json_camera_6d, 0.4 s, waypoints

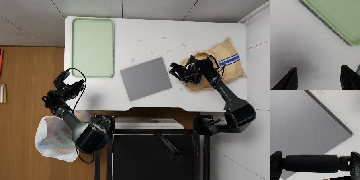R 234 -87 997, -36 9 93, 81 52 26, 71. L -300 -12 946, 19 -23 95, 72 -63 -30, 44. Camera 1116, 6 -4 -100
{"right": {"position": [0.234, -0.087, 0.997], "rotation": [0.461, -0.847, 0.264, 0.811, 0.523, 0.261], "gripper": 0.071}, "left": {"position": [-0.300, -0.012, 0.946], "rotation": [-0.671, -0.740, -0.047, 0.716, -0.631, -0.299], "gripper": 0.044}}

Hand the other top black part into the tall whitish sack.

{"right": {"position": [0.108, -0.071, 0.969], "rotation": [0.487, -0.611, 0.624, 0.566, 0.765, 0.306], "gripper": 0.030}, "left": {"position": [-0.128, -0.051, 0.924], "rotation": [-0.407, -0.909, -0.095, 0.784, -0.294, -0.547], "gripper": 0.044}}
